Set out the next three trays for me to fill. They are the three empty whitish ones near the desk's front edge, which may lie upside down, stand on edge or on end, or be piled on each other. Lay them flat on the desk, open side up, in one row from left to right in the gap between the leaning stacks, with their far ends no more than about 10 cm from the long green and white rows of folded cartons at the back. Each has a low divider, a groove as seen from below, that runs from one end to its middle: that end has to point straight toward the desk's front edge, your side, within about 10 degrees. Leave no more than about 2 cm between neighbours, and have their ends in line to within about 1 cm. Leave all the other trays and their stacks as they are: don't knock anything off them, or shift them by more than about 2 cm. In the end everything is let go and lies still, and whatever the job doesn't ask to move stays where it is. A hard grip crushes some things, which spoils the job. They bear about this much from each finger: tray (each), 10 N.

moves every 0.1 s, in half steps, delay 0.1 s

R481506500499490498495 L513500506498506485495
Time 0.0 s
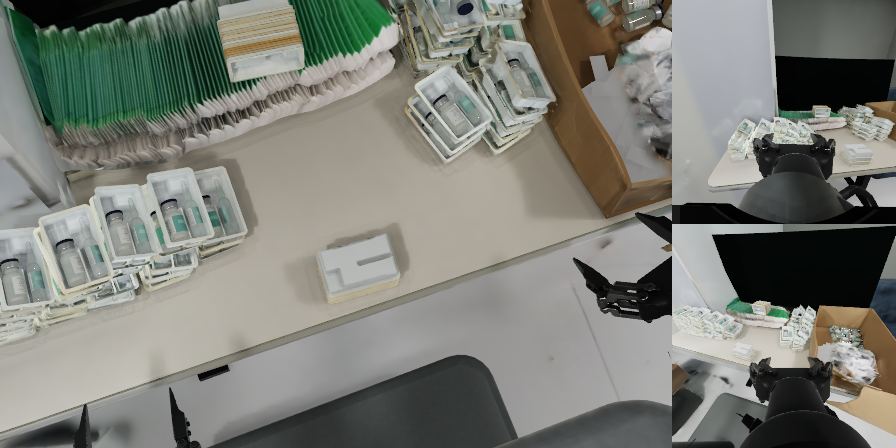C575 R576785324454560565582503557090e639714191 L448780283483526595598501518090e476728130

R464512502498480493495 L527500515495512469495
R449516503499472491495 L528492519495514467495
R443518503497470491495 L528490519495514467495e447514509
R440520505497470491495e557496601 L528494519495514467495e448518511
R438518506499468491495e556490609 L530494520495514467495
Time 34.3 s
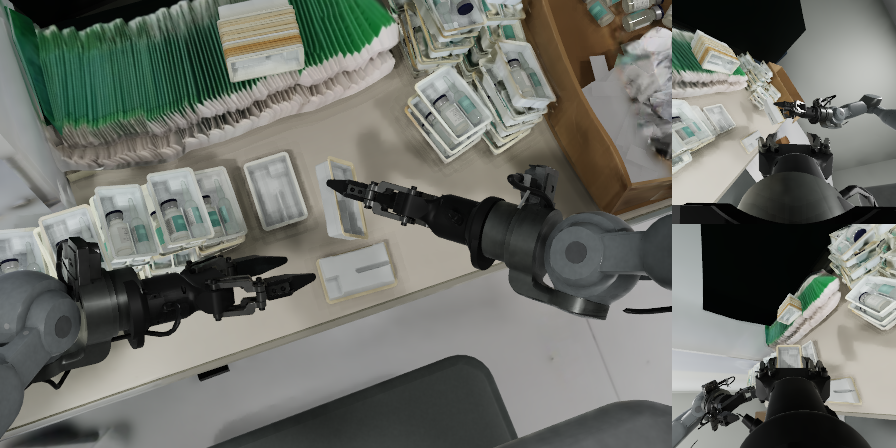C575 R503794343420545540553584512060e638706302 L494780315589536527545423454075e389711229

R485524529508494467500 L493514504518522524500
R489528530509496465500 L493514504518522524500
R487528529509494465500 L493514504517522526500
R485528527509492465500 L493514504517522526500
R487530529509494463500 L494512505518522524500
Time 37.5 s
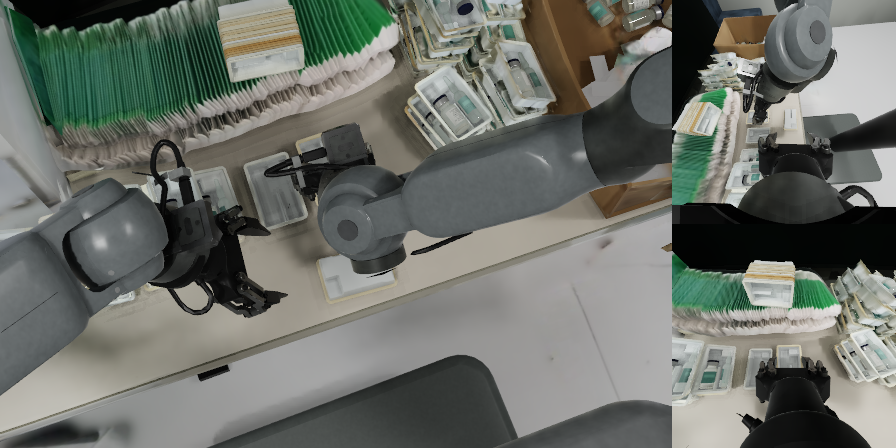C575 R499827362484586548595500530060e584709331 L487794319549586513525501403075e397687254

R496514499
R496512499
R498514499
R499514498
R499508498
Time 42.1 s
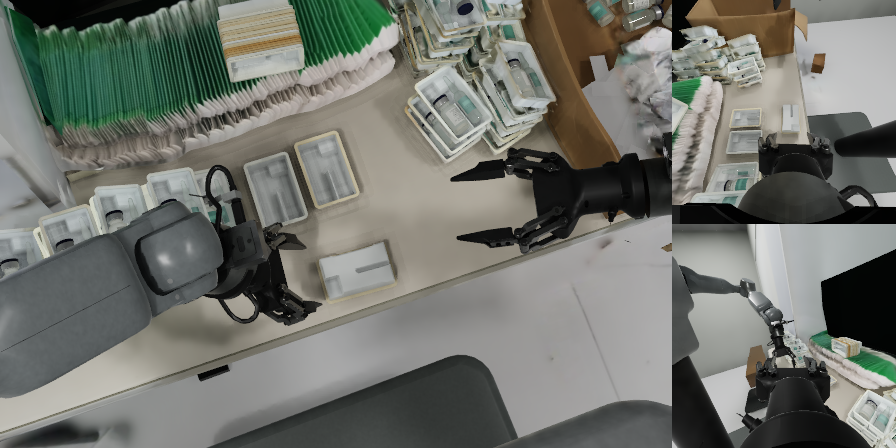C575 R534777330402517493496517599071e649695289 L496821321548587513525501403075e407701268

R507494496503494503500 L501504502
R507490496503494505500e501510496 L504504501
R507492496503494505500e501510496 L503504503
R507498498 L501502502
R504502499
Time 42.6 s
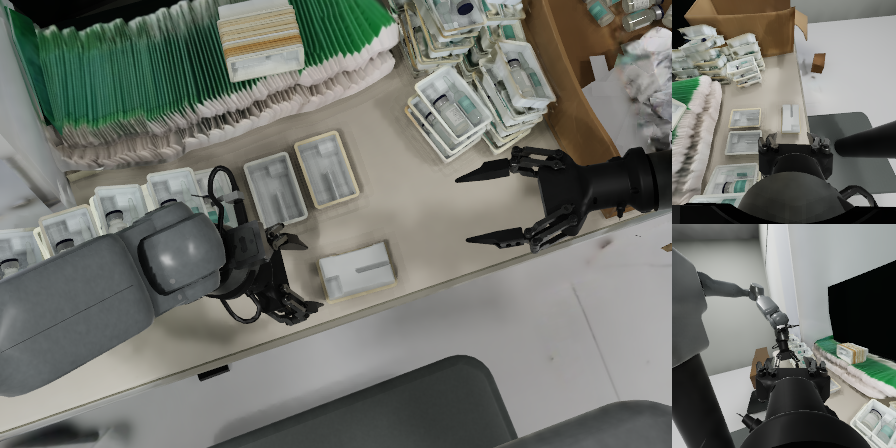C575 R536775329402513488490514598071e648696289 L496821321548587513525501403075e408702269

hold
hold
L511516504
L519530506500502500500
L522530505
L515524507
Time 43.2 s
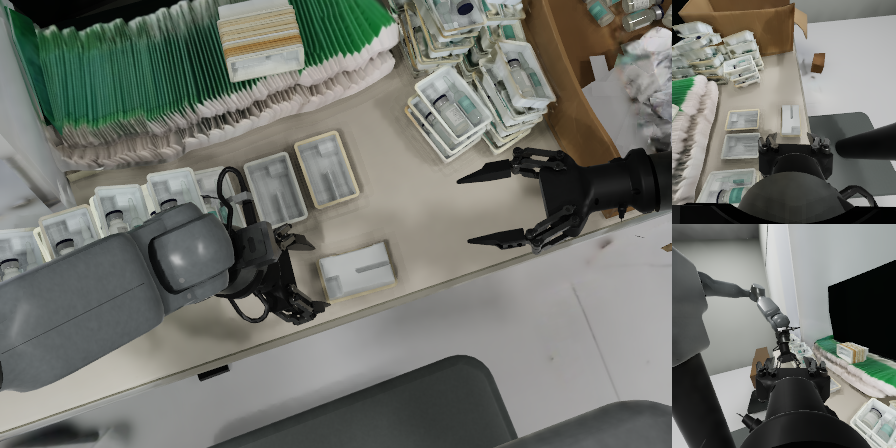C575 R536775329402513488490514598071e648696289 L499825322549586513524501403075e410704270

L511520505
L510516503
L509514505
L509512505
L506508502
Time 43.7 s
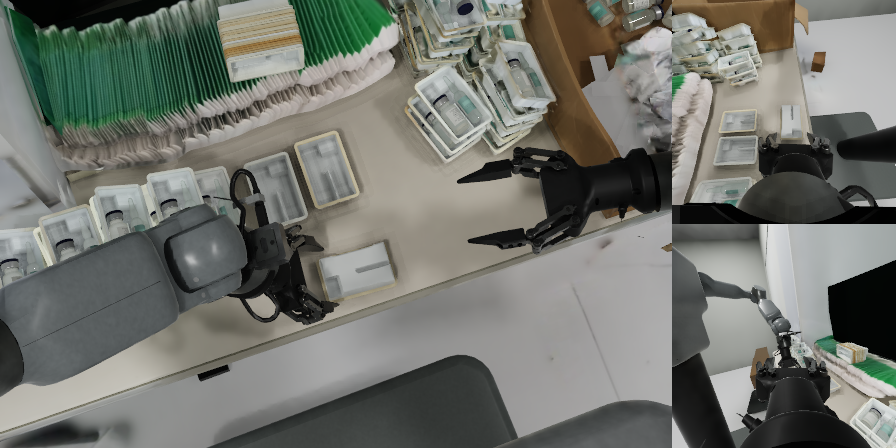C575 R536775329402513488490514598071e648696289 L502830323548587512524501403075e413708273

L506508502501502498495
L507510504501502498495
L504510501500500500495
L502504501500500500495
L500500500500500500495
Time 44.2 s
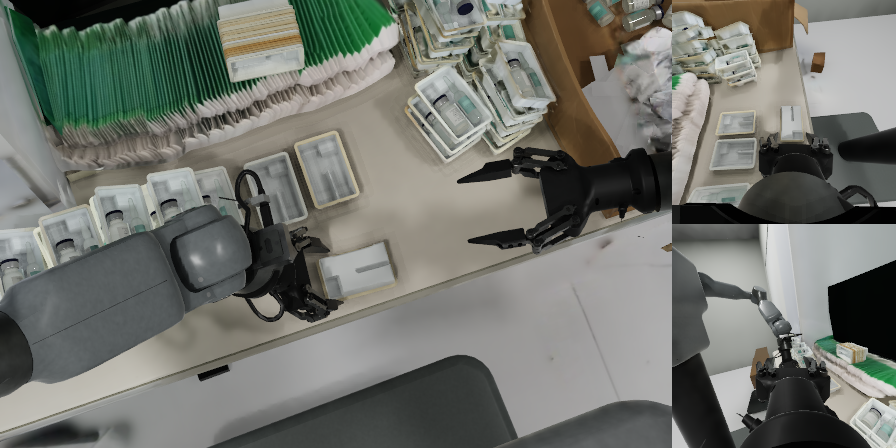C575 R536775329402513488490514598071e648696289 L503832323549586512523501403069e414709273

L500500500500500500495
L500500500500500500495
L500500500500500500495
L500500500500500500495
L500500500500500500495
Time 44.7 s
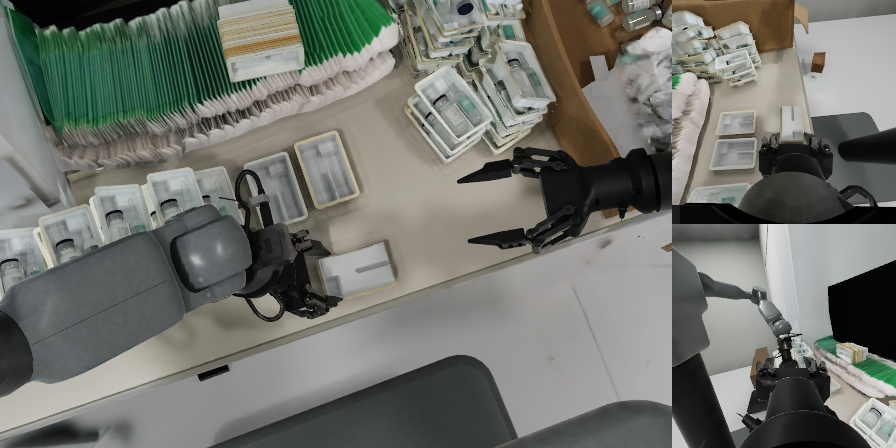C575 R536775329402513488490514598071e648696289 L503832323549586512523501403061e414709273

hold
hold
R498500499 L500474500
R496500499 L500448500
R494500500 L501444502512508502500
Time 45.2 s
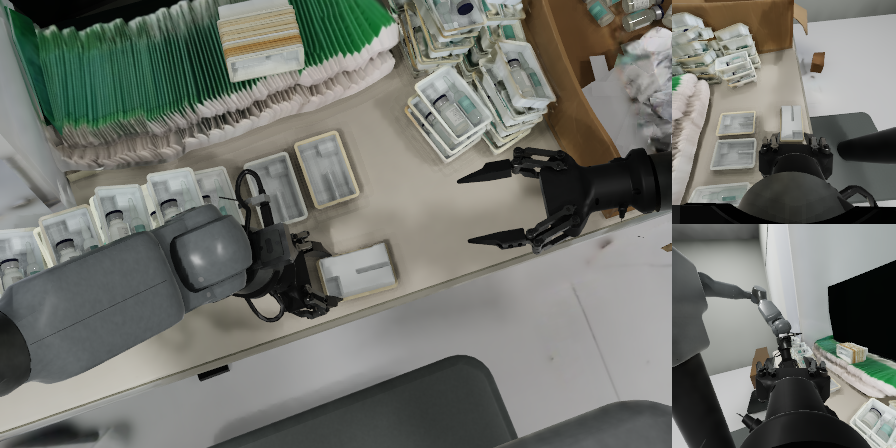C575 R536775329402513488490514598071e648696289 L503829323549586512523501403060e413708273

R494500500 L501458502524516503500
R492500498 L504470495529520502500
R492502498 L502476494529522502500
R490502497 L502476494529522502500e479490479
R490502497 L499474496530520503500e478494477
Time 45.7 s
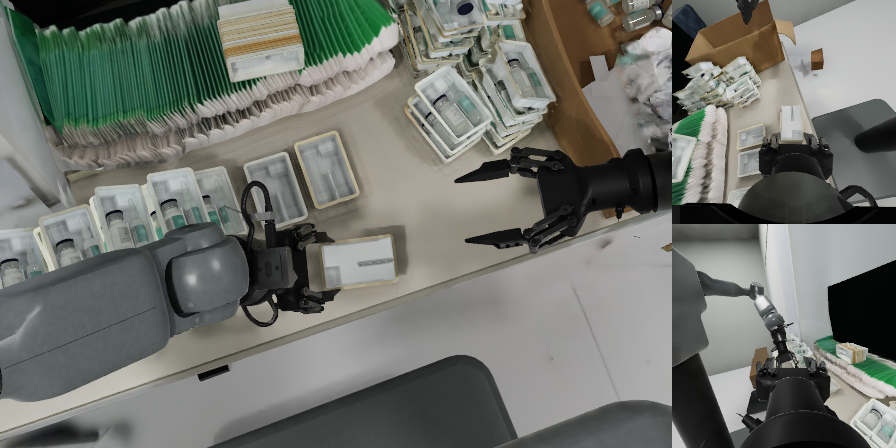C575 R535775329402513488490514599071e648696290 L503820324549583525507524403060e409701270

R490500497 L501474496530520503500
R490500497e502508494 L504476493529522502500
R490502497e502508494 L502476494529520502500
R492502498 L497476495530520505500
R493504496 L499476496530520505500
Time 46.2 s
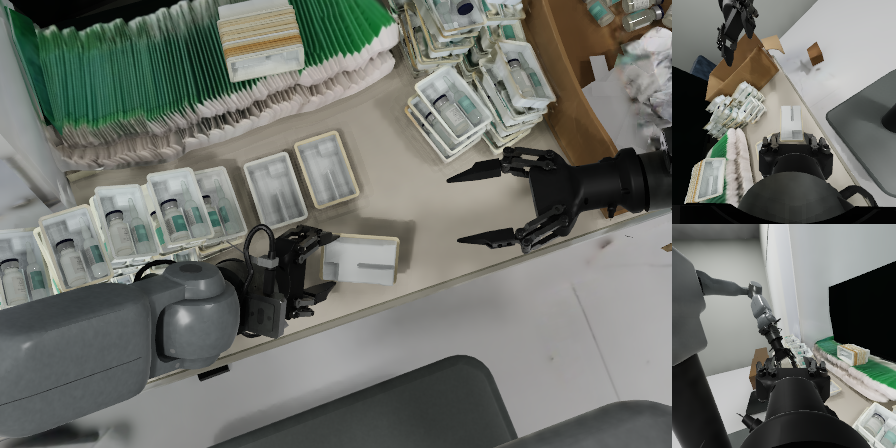C575 R533775329402513488490514599071e648698290 L503813325553576538488551415060e405698266

R492500498 L501476496530520503500e485496481
R490502497 L499476496530522503500e484498478
R489502496 L499478496529520502500
R489502496 L499478498529520502500
R489502496 L499478498528520504500
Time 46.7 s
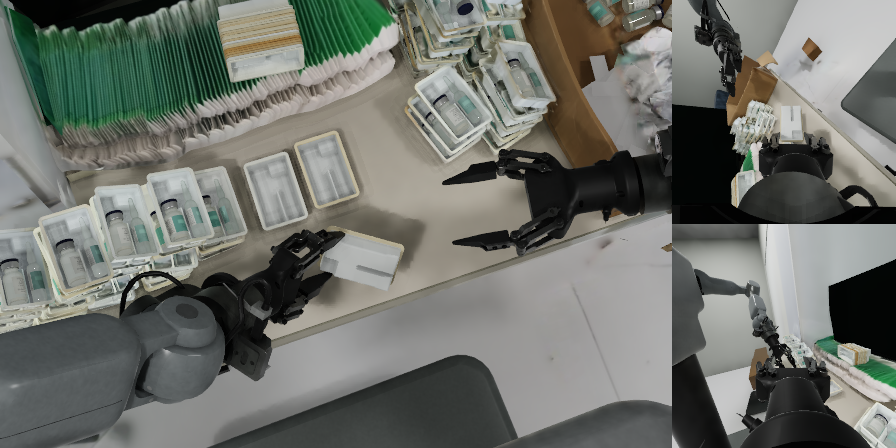C575 R532776328402513488490514599071e648698290 L503807325559565548471573438060e402696262

R489502496 L496478499530520505500
R489502496 L496476499530520503500
R489502496 L494478500530518505500
R487502496 L496478501530518505500
R487502496e501510498 L496478501530520503500e490504484
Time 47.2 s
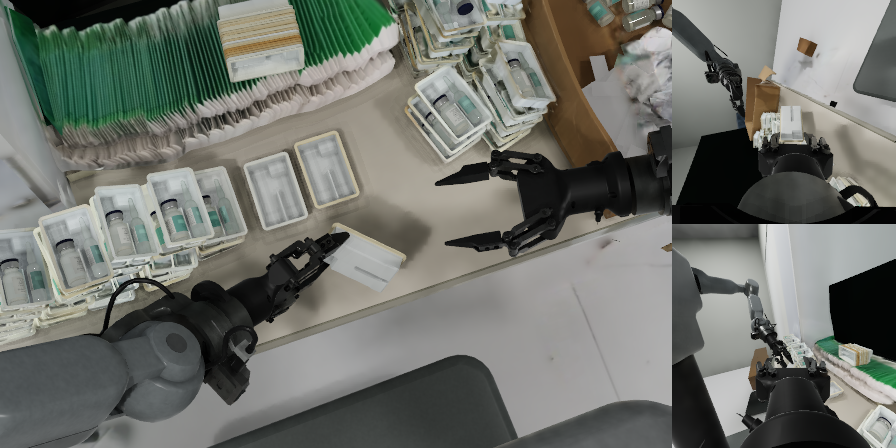C575 R530776328402513488490514599071e647698291 L504800325567553553459585467060e401694260

R487502496e501510496 L493480502530520505500e488506484
R489502496 L493480504530518505500
R489504495 L496478505530518503500
R489502496 L493480504530518503500
R487502496 L492480506532520506500
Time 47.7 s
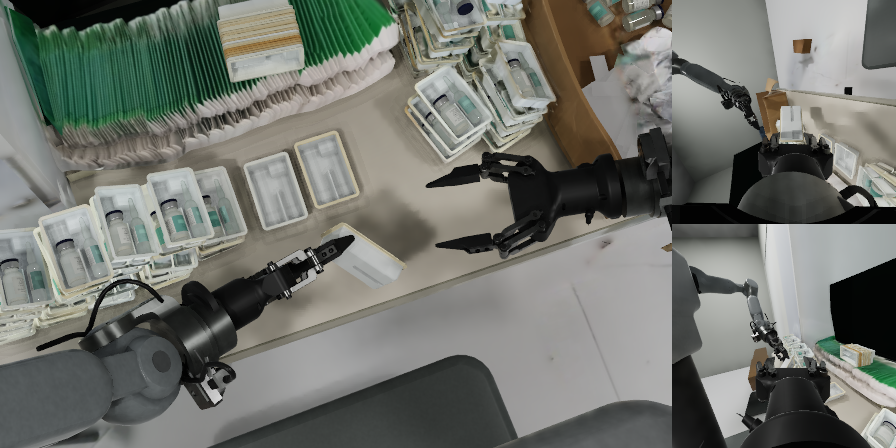C575 R527776328402513488490514599071e647700291 L505793325576539552453588502060e399695258

R486502498 L492480506532520506500
R487502496 L494478506530518505500
R487502496 L494478505530518505500
R487502496 L496478505532520504500e499504498
R487502496 L494478505532520504500e499508498
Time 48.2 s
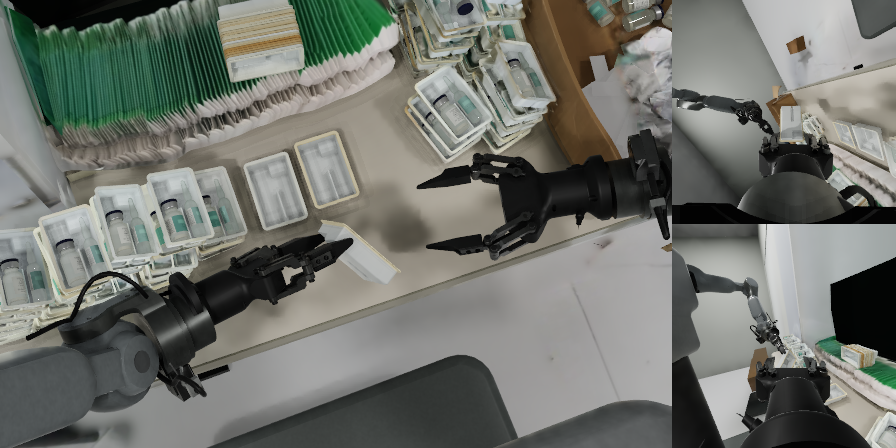C575 R525777328402513488490514599071e646700293 L504787325584528546454581536060e400694259

R489502496 L494478506532518504500
R489502496e501510496 L493476508532518506500
R489502496e501510496 L498478508530520505500
R490502497 L498476508532520504500e499510498
R491504495 L496476507532520504500e494516492
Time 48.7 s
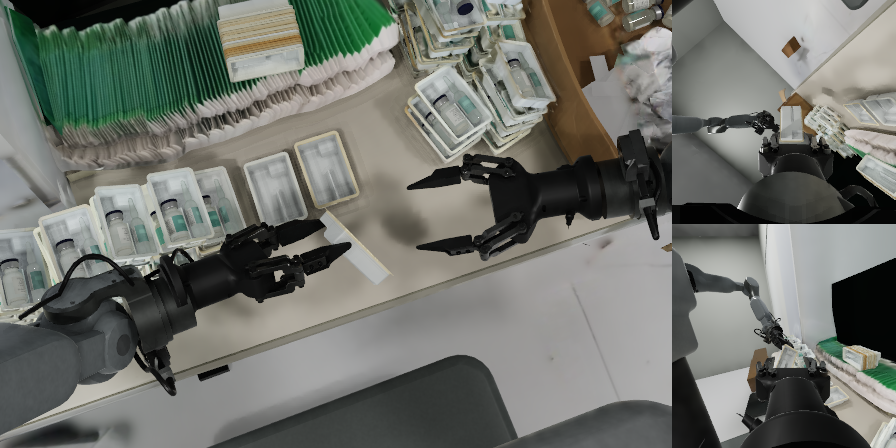C575 R522777327402513488490514599071e646702293 L504781325592519535461565566060e401695260

R490502497 L493476508532518504500
R489500496 L495474509532518504500
R490502497 L498476506532520504500
R489500496 L498474508532520504500e495522490
R490502497 L497476510530518505500e491528483
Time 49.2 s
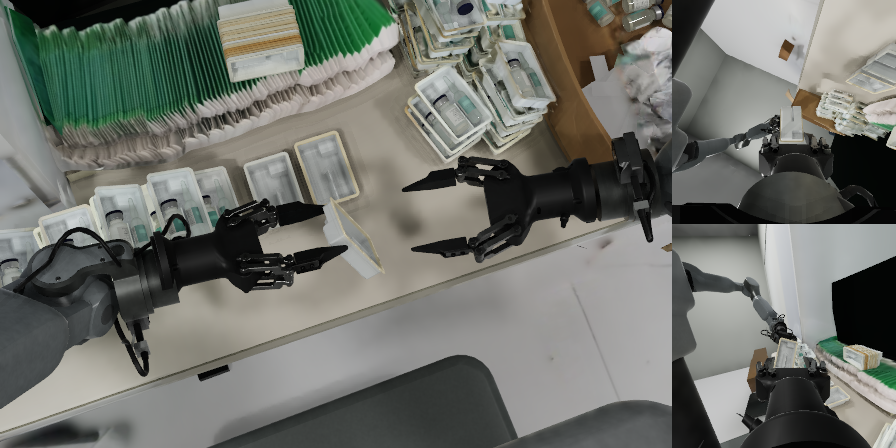C575 R521777327402513488490514599071e645702294 L504775325597514521475541588060e401697261

R492500498 L495478511525512501500
R492500498 L498482508520512502500
R494500498 L499492504510506501500
R495500496e504510495 L499490504510506501500e491526483
R494502498e504510493 L498488501515510500500e490532478
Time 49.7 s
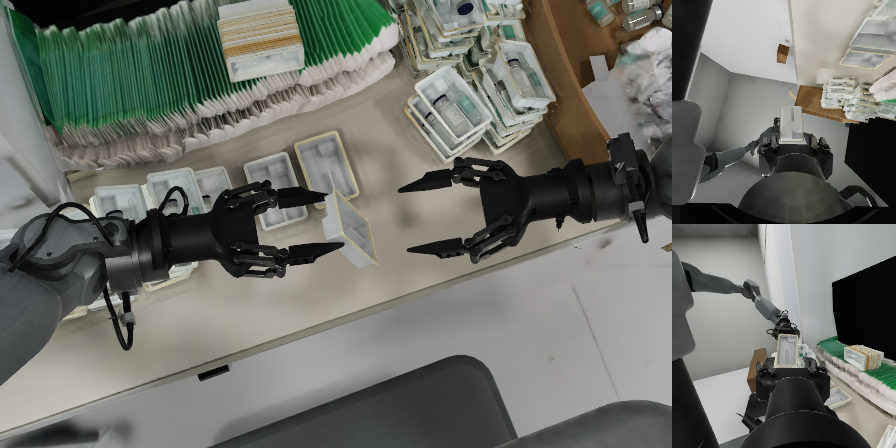C575 R519777327402513488490514599071e645702294 L504771326598513512485524596060e400700260

R496502499 L495482509517508499500
R497504497 L498486508516508501500
L499492504508504500500e498514493
L499496504e495514490
hold
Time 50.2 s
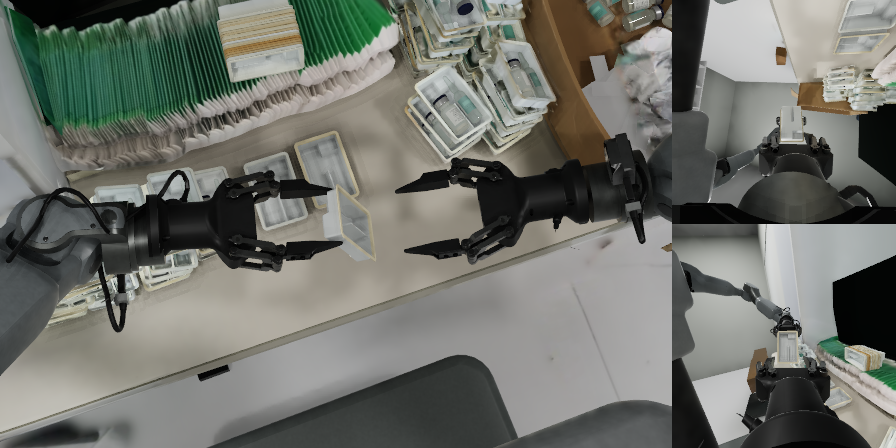C575 R519777327402513488490514598071e645704293 L504769326599513507491513599060e400704257

hold
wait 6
R480502496
R464504495498500499500
R461504490496498499500
R469504493
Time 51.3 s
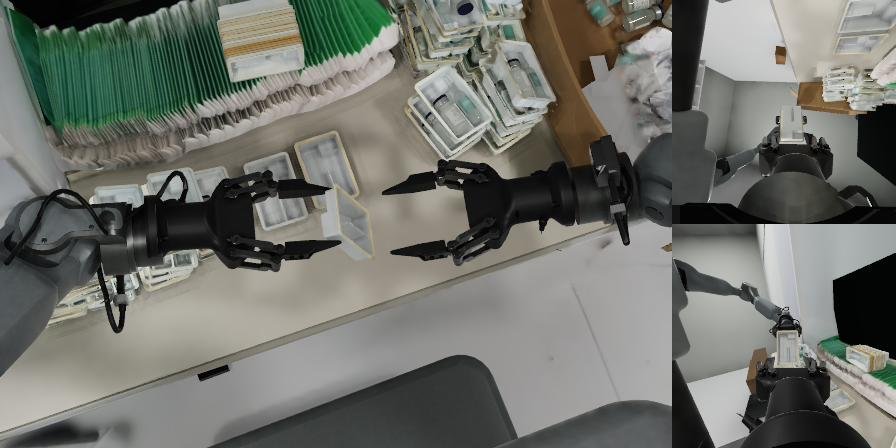C575 R514778326402514488490515598071e644705295 L504769326599512508491513599060e399705257

R476500495
R480500496
R484500499
R484500497
R488500498
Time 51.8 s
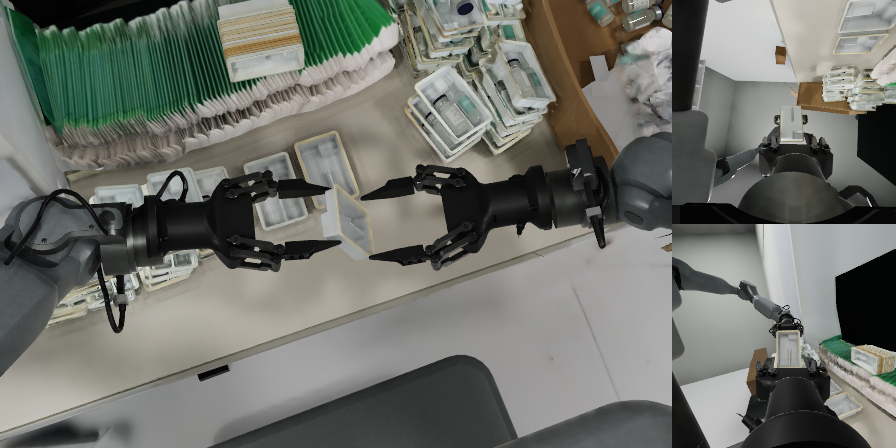C575 R509779325402514488490516598071e642706298 L504769326599512508491513599060e399705257

R490500499500500500495
R488502498500500500495
R488500498500498500495e499514498
R492500498500498500495e501512496
R500500500499500502495
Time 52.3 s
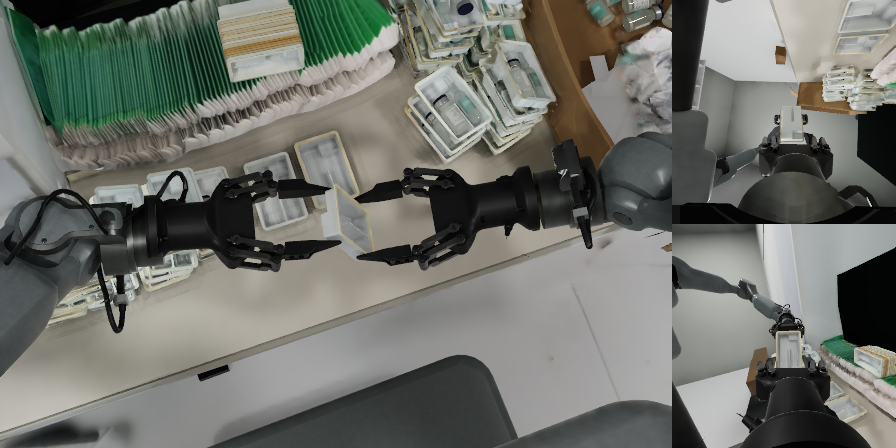C575 R506779325402514487489516598066e641708299 L504769326599512508491513599060e399705257

R502502499500500500495
R502502501500500500495
R502500501500500500495
hold
hold
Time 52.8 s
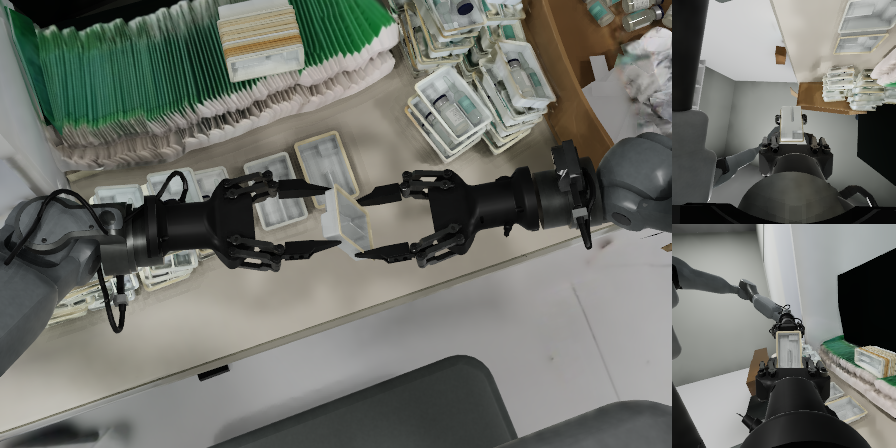C575 R506779325402514487489516598060e641708298 L504769326599512508491513599060e399705257

hold
L500500500500500500516
L500500500500500500516
L500500500500500500511
hold
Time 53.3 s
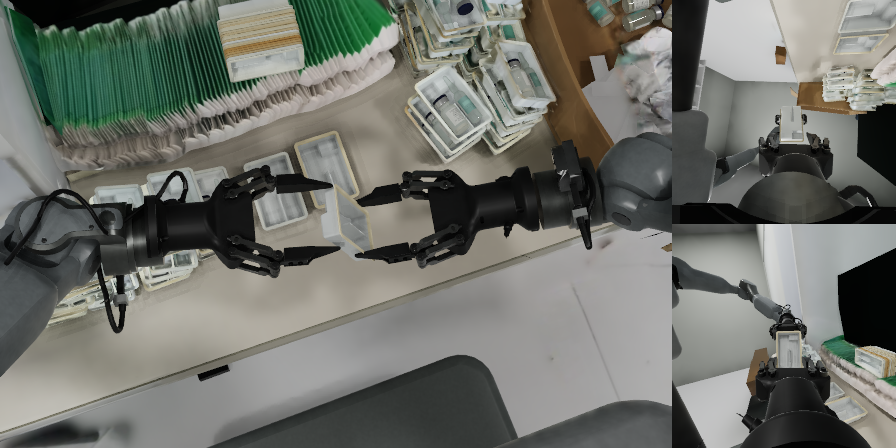C575 R506779325402514487489516598060e641708298 L504769326599512508491513599074e399705257

hold
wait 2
L496498501
L490498499
L484498499
L481496500e489520476
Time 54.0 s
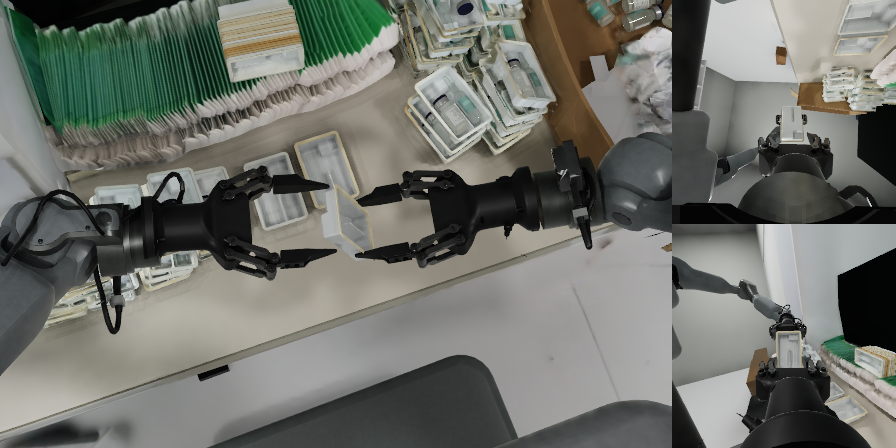C575 R506779325402514487489516598060e641708298 L502769326599512507491514599075e399705256

R524498505 L479496502e488526471
R548496508498502499500 L479494502
R547510523495514488500 L477494499
R533522529490524478500 L475494499
R520522525489524476500 L471494498e489514474
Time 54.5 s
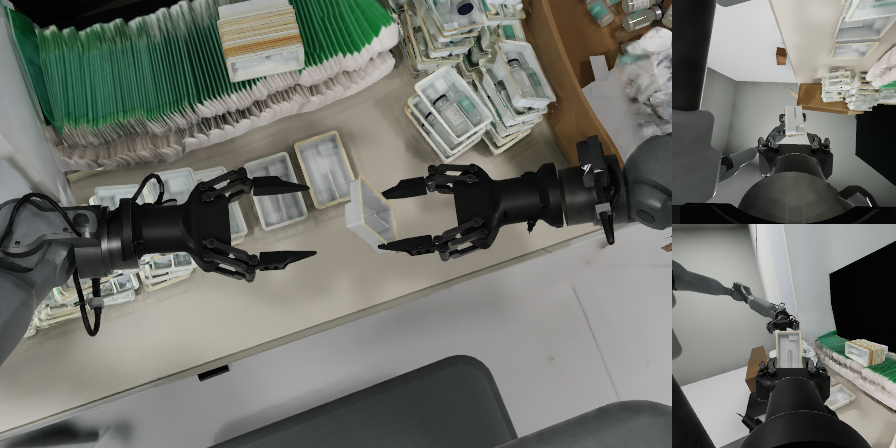C575 R513781328402520493496519598060e644705294 L497768325599512507491514599075e396708251

R513524525489524476500 L470492497e488518469
R508524528489524476500 L470490495
R504524526489524476500 L471490493
R500524527489524476500 L471488491
R496524526488524478500 L471486491
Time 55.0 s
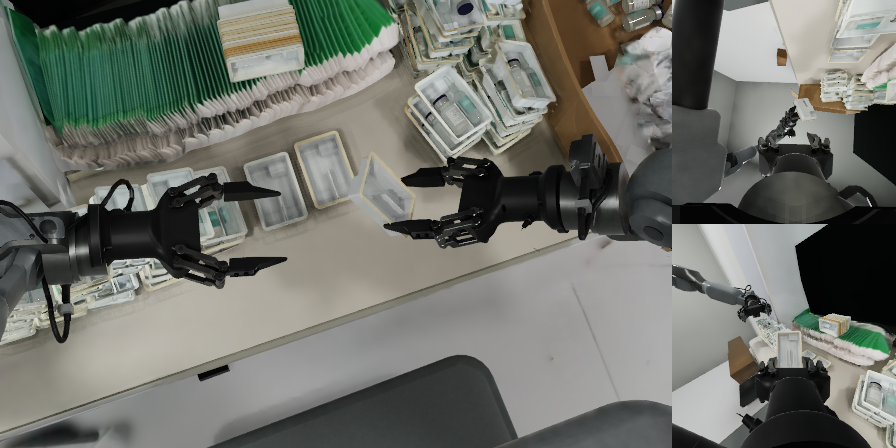C575 R517790336411543511525528593060e648701289 L489766323599513507491514599075e394710245

R494522525490524478500 L472486489e490506472
R495524524491522476500 L474486488e490508470
R491524522488522478500 L477486487
R489522524490522478500 L477486485
R489524522490520478500 L476484484
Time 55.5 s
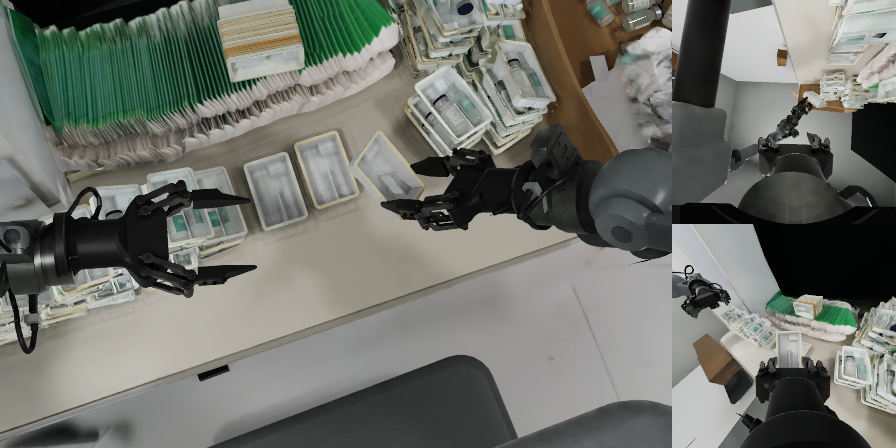C575 R519799344428564525553529580060e646702293 L482764320599513508491514599075e391709238

R487524521488520478500 L475482486
R488526526489522476500 L477482487
R485524527491522476500 L477484485e494502473
R486526525491522476500 L477484485e494504473
R488528526488522478500 L477486485
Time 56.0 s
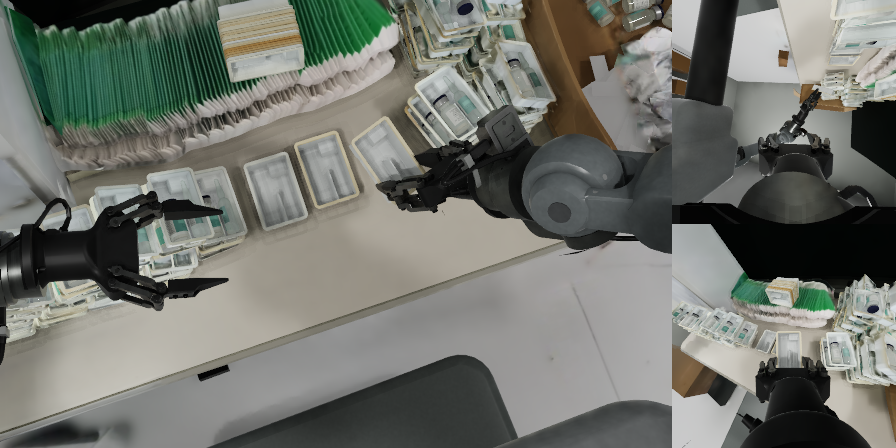C575 R520807351451582530576522562060e636706304 L475760316599513508491514599075e389708232

R486528525488520478500 L481488486
R487528528489520476500 L481488486
R487526523490520478500 L485486489
R485522521493516481500 L488488492
R486518517494512486500 L493490496
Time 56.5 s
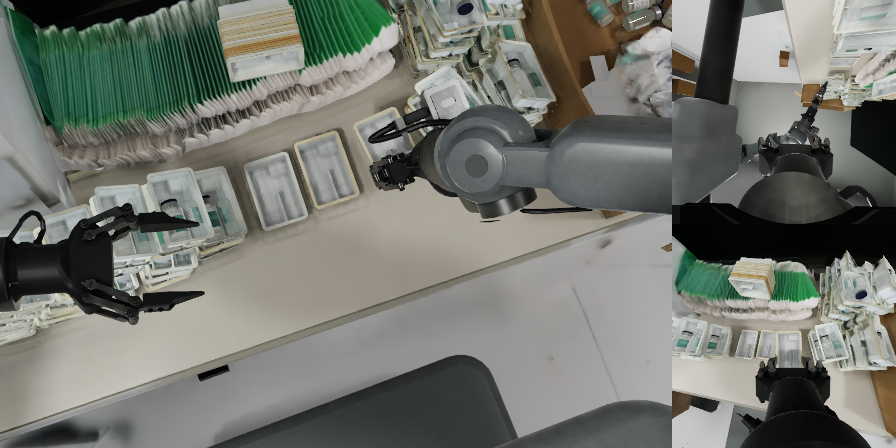C575 R521816357477593528590510542060e621711316 L469758313599513508491514599075e388707228

R487508509498506493500 L497494497
R492508506499504496500 L499494498
R497512503498506493500 L497494497
R497514503498506493500e472496517 L497494497
R494514498497504495500e473496515 L498494499
